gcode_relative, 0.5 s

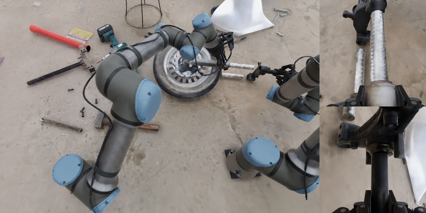R 457 -675 91, 82 19 -54, 57 -14 81, 25. L 480 -369 165, -13 -56 -82, -97 23 1, 46. Camera -162 19 952, 47 -2 -88, -8 -100 -2

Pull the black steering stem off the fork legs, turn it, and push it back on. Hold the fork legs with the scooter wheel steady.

T1 G91 G1 X0.6 Y-0.4 Z0.3 A0.0 B0.0 C0.0 S0.0
T2 G91 G1 X0.0 Y0.0 Z0.0 A0.0 B0.0 C0.0 S5.6
